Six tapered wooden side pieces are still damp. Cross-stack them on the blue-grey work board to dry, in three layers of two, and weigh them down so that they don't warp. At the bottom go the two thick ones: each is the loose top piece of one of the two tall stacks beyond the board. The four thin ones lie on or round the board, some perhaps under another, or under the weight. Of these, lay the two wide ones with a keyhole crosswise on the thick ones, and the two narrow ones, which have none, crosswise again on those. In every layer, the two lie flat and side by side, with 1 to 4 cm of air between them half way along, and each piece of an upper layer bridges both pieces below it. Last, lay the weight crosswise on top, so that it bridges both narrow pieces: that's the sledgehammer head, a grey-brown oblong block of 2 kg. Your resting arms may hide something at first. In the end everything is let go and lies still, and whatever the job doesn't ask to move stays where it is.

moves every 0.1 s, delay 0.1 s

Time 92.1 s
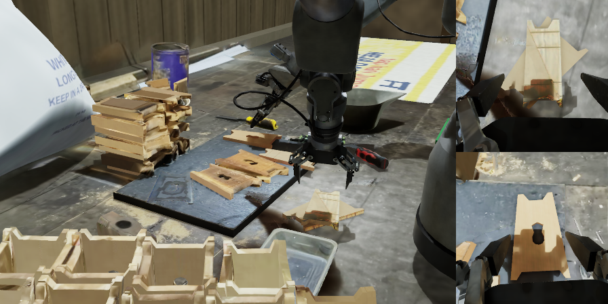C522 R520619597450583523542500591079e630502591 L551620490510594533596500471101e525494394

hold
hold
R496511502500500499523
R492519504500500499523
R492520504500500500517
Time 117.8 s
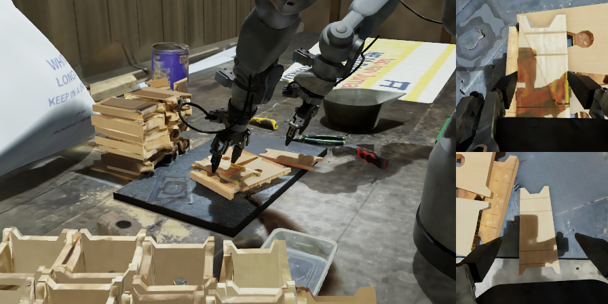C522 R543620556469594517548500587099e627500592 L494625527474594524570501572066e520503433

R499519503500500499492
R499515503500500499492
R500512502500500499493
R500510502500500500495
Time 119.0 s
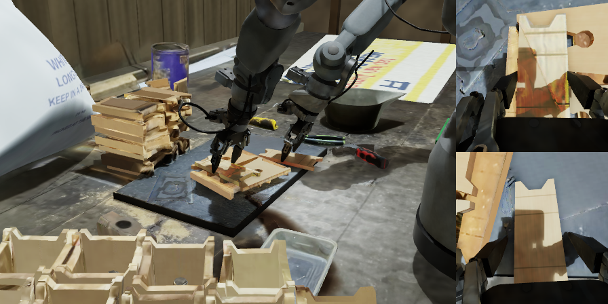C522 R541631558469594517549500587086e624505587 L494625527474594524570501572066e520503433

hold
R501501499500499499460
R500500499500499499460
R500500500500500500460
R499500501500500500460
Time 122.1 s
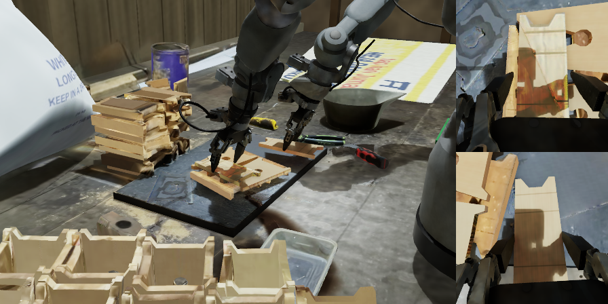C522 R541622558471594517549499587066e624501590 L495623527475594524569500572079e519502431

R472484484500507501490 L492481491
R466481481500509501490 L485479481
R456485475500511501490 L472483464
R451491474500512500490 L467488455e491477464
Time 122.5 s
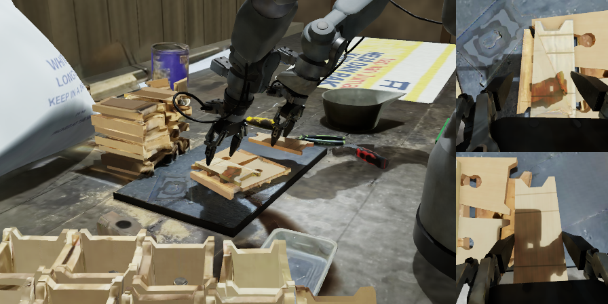C522 R531616551472594520558500582066e617504585 L491617521475594524569500572079e517498425

R455501476500511500490e464519460 L463494447
R463507483501510501490e472517461 L463497445
R482518493501508500490 L465499446
R492523497500504499490 L463499446500499500500
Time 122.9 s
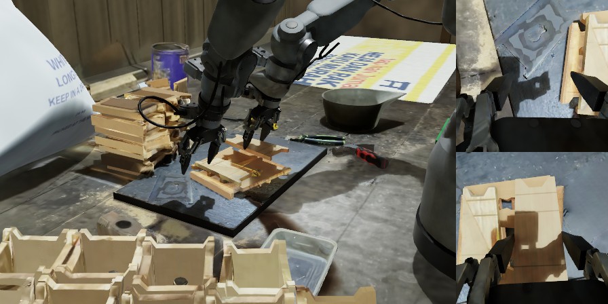C522 R514616541474594524568500573066e604509572 L477614500475594525570499572079e515489411

R499521503 L461499445
R500516502 L460499444
R501510500 L461500443
R501508500 L461500442
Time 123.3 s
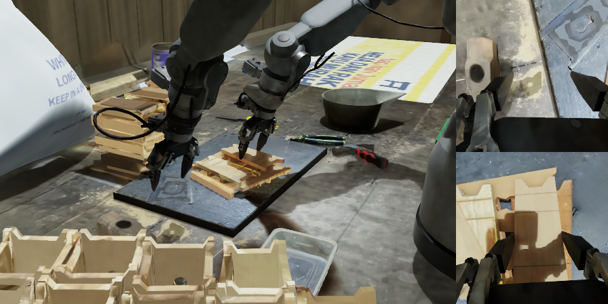C522 R513623541476594524570500571066e601512567 L463614479476594525569498572079e516483400

R501504500 L466499450
R501502499 L470499458499498501500
R501502499 L478499471
R501502499 L483499478
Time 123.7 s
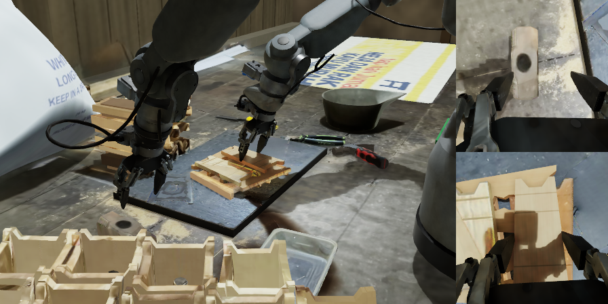C522 R513624542476594524571500571066e601512566 L451614462475594525568499573079e517480395

R501501499 L490499488
L496500495
hold
hold
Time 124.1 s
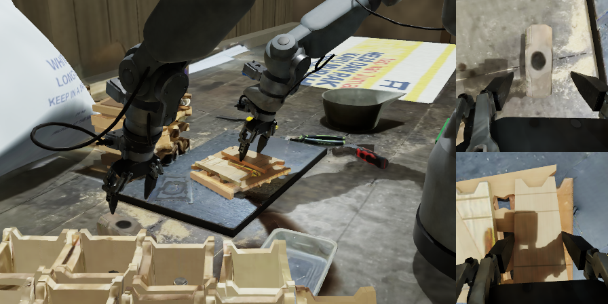C522 R513624542476594524570500571066e601512566 L448613457475594524568499573079e517480395

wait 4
R500501499500500500514 L496514503500500500495
R500501499500500500514 L493529505500500500495
R500500499500500500512 L495530503
R500497501 L494529498
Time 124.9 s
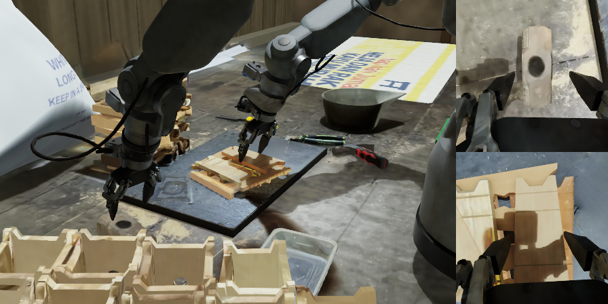C522 R513624541476594524570500571076e601512566 L447620460475593525569499573075e516484401

R500495501 L491530499
R499491501 L493534502
R498487502 L492535501
R504480501 L493521496
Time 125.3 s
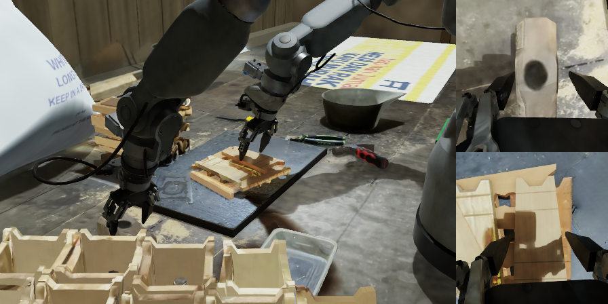C522 R514622541476594524570499571079e602511568 L445634463475593526569498573075e517493412

R511475501 L495507493
R521479499 L496499493
R528483498 L498499498
R531488498
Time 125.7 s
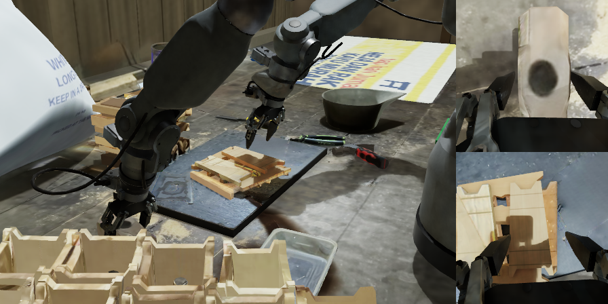C522 R520614542476594525571499571079e607510573 L444636461475594524568499573075e518496416

R533490497
R533491497
R531493497e525501511
R519496497e516502506
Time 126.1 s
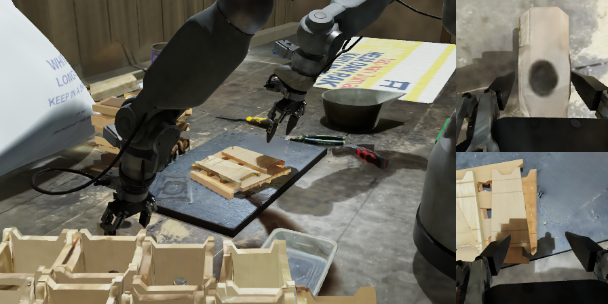C522 R533611542476594525570499571079e616509580 L444636461475594524568500573075e518496416

R515497497
R515496500
R517497501
R513497500
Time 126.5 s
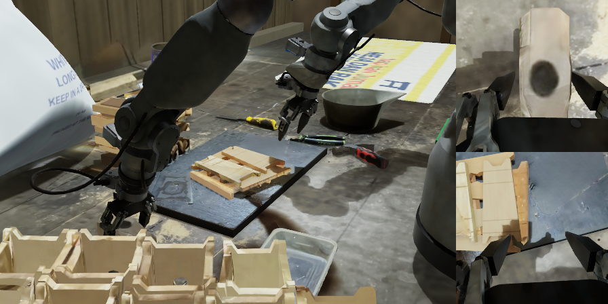C522 R540610542476594524570500571079e621509582 L443636461475594524568500573075e518496416

R510498500
R509498500
R508499500e501494505
R507498501e500493506
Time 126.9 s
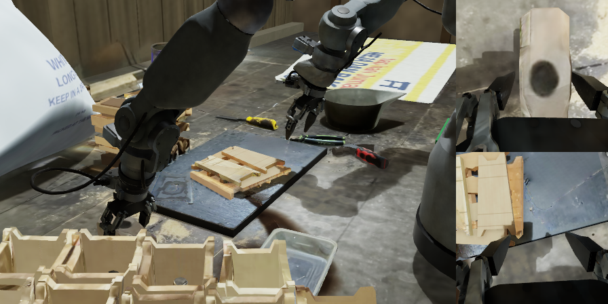C522 R544609541476594524570500571079e624508584 L443636461475594524568500573075e518496416

R507498502
R506498501
R503499501
hold
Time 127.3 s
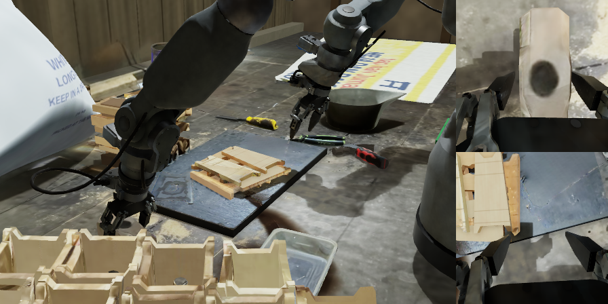C522 R546608542476594524570500571079e625507586 L443636461475594524568500573075e518496416

hold
hold
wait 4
L500500500500500500460
L500500500500500500460
